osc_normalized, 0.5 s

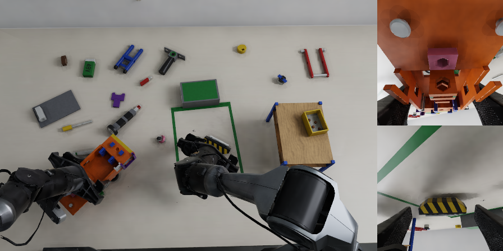R 290 -71 36, 53 -30 -79, 51 86 1, 94. L 221 237 68, 37 -33 -87, 68 73 1, 80. Camera 3 3 850, 41 -1 -91, -2 -100 0

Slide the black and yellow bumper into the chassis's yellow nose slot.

[0.049, -0.029, -0.077, 0.004, 0.003, 0.005, -0.89, 0.000, 0.000, 0.000, 0.000, 0.000, 0.000, 0.23]
